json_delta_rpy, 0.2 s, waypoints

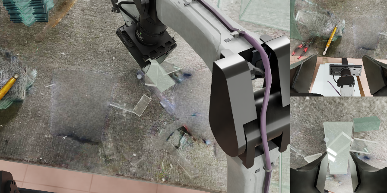R 351 -15 49, 10 11 -99, 69 -72 -1, 40. L 272 278 296, 43 1 -90, 1 -100 -1, 87. Camera 1 2 699, 38 -2 -93, 13 -99 8

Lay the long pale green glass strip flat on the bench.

{"right": {"position": {"x": -18.7, "y": -16.0, "z": 26.5}, "rotation": {"roll": 0.8, "pitch": -1.5, "yaw": -15.5}, "grip": 0.34}, "left": {"position": {"x": -0.1, "y": 0.0, "z": 0.0}}}
